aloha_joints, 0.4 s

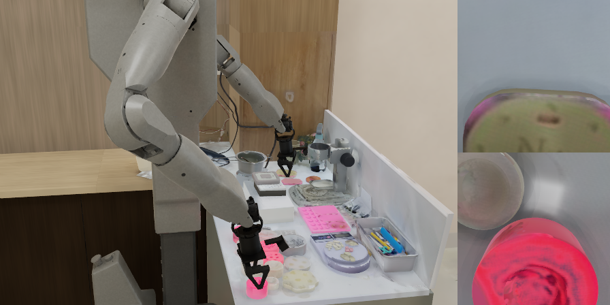R joints 38 -56 16 99 -67 -32 -20, 196 -440 55, 17 -1 -99, -1 -100 1, 89. L joints 43 47 -91 -56 68 33 9, 524 418 18, 14 -6 -99, -41 -91 0, 88. Torso joints -50. Base. Camera -90 -1742 918, 15 93 -34, 99 -16 0
[0.742, 0.827, -1.589, -0.983, 1.179, 0.572, 0.154, 0.98, 0.670, -0.986, 0.286, 1.732, -1.176, -0.550, -0.354, 0.99, -0.050, 0.000, 0.000, 0.000]

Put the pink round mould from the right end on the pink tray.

[0.742, 0.827, -1.589, -0.983, 1.179, 0.572, 0.154, 1.00, 0.636, -0.968, 0.304, 1.695, -1.154, -0.548, -0.339, 0.99, -0.050, 0.000, 0.000, 0.000]
